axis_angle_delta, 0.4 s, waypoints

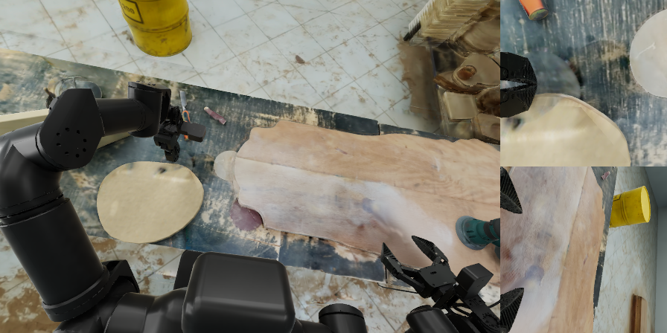R 268 -449 192, 77 30 -56, 36 -93 -1, 95. L 444 275 22, -19 -2 -98, -98 8 18, 0. Camera 141 25 869, 36 -4 -93, 15 -98 10

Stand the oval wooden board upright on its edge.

left position: -2.6 0.2 -0.5; rotation: 0.33 0.94 0.05 0.2
